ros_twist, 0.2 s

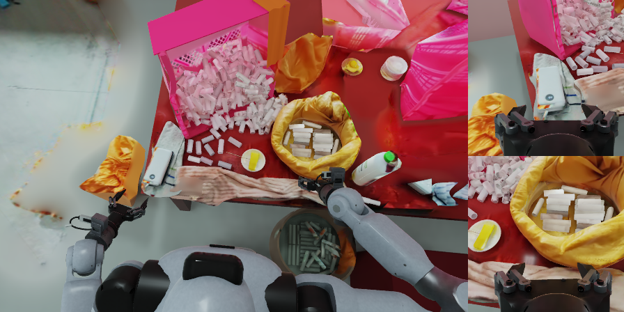R 413 -294 143, 52 13 -85, 14 -99 -6, 86. L 293 341 145, 78 -20 -60, -26 -97 -2, 90. Camera 59 -27 1273, 34 2 -94, 8 -100 1

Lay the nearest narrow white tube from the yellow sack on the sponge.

right_twist: {linear: {x: 0.149, y: 0.014, z: 0.011}, angular: {x: -0.11, y: 0.43, z: -0.12}}
right_gripper: {position: 0.085}
left_twist: {linear: {x: 0.000, y: 0.000, z: 0.000}, angular: {x: 0.00, y: 0.00, z: 0.00}}
left_gripper: {position: 0.090}
